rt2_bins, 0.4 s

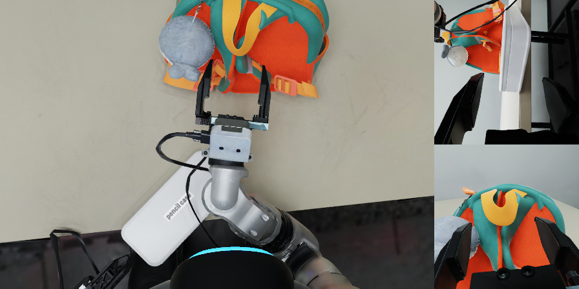R 333 -14 227, 98 -10 14, -10 -99 0, 65. L 73 160 13, 73 -69 -1, 0 1 -100, 62. Camera 115 10 914, 17 0 -99, 1 -100 0

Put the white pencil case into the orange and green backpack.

0 143 124 128 128 128 128 52 138 119 128 128 128 128 63
